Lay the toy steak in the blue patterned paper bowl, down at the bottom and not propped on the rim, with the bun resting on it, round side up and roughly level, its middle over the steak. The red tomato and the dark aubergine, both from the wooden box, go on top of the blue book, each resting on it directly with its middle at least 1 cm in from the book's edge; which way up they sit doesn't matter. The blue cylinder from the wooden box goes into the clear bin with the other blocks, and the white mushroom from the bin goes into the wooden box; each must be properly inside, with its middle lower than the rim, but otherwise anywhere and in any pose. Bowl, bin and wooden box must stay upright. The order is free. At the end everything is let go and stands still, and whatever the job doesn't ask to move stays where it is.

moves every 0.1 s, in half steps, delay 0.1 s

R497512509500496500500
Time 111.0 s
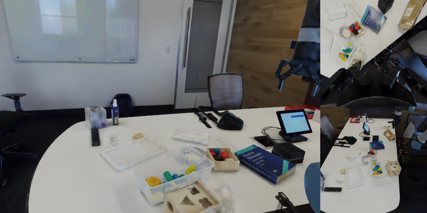C520 R615542409500600501590500457085

R494524517500494500500
R485556539500486500500
R480578554498480499500
R473608573498472499500
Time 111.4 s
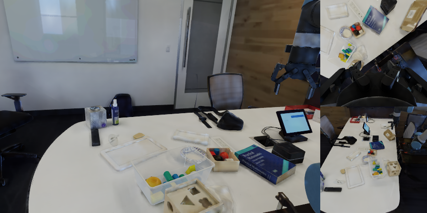C520 R613550416500600501593500464085

R470618581497470501500
R468628586497468501500
R468628586497468501500
R467628584498466499500
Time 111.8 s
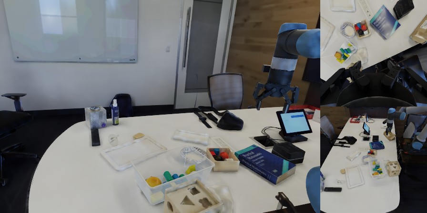C520 R608572432500600501598500483085

R467628584498466499500
R467628584498466499500
R468626586498468499500
R468626586498470499500
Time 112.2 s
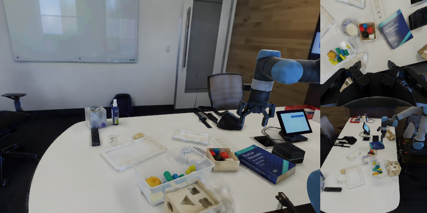C520 R602594448500600501600500504085

R468624586498472499500
R468626586498478499500
R467624588498482499500
R470614581500488500500
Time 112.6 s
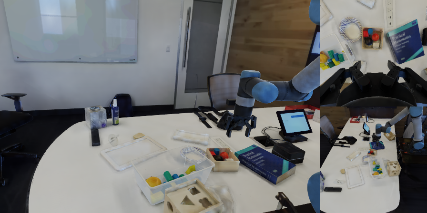C520 R596617465500600500598500518085

R473604573500492500500
R480574548
R486552531
R494522511
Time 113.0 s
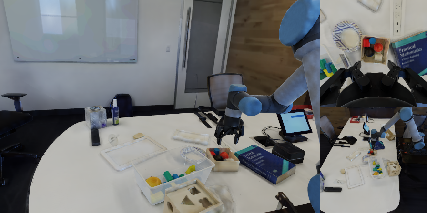C520 R592631475500600500598500521085

R497512503
R497504497
R498504495
R500504496
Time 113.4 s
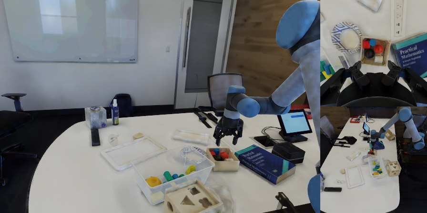C520 R592632476500600500598500522085

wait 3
R499504504
R496506511
R492512527496500499485
R488516538496498500485
R484522554496498500470
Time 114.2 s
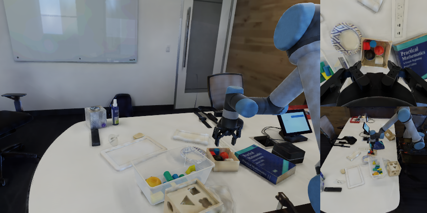C520 R591634480500600498598500522071

R480526561496500500484
R481536557496500499475
R484544548496500499489
R492550527498500499489
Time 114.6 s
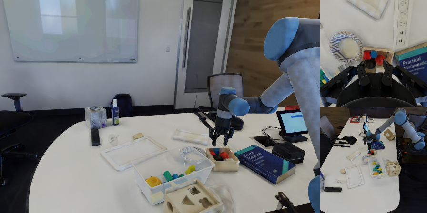C520 R588640490501600496597500522044

R495550513
R499538502
R500526500
R500512500
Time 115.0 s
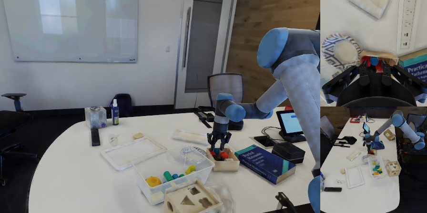C520 R587648491501600496598500522043

R500508500
R500504500500500500460
R499502502500500500460
R499502502500500500460
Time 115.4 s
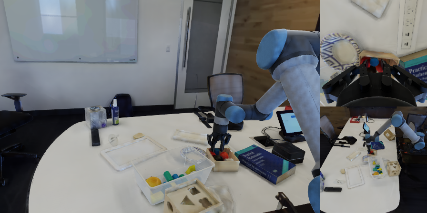C520 R587649491501600496598500522027

R500502500500500500473
R500502500500500500473
R500502500500500500473
R501488498
